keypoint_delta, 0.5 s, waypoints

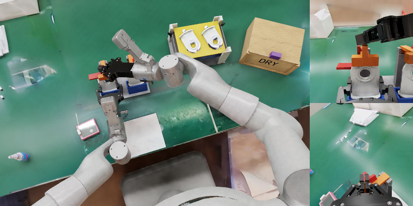R -179 876 331, -90 39 19, 33 33 88, 2. L -167 956 295, -23 19 95, 97 -1 23, 54. Camera 1036, 0 97 23, 100 0 0

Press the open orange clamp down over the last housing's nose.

R507471504485491451521527543 L501500500517501504484501496
